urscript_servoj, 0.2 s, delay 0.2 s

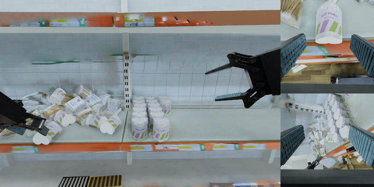R joints 54 9 -110 124 69 83, 460 -210 226, 66 63 -41, -21 -37 -90, 70. L joints -51 21 -108 80 -100 143, 482 352 63, 59 -3 -81, -5 -100 0, 70. Torso joints 54. Base. Camera 93 0 318, 95 -1 -30, -1 -100 0
servoj([0.9479, 0.1528, -1.9261, 2.1597, 1.2112, 1.4452]) # right
rq_move(43) # right
servoj([-0.8863, 0.3629, -1.8794, 1.3888, -1.7534, 2.4902]) # left
rq_move(42) # left
set_torso([0.054])
set_base([0.000, 0.000, 0.0000])

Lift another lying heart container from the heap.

servoj([0.9511, 0.1484, -1.9298, 2.1611, 1.2111, 1.4481]) # right
rq_move(35) # right
servoj([-0.8645, 0.3607, -1.8856, 1.4009, -1.7360, 2.4902]) # left
rq_move(37) # left
set_base([0.000, 0.000, 0.0003])
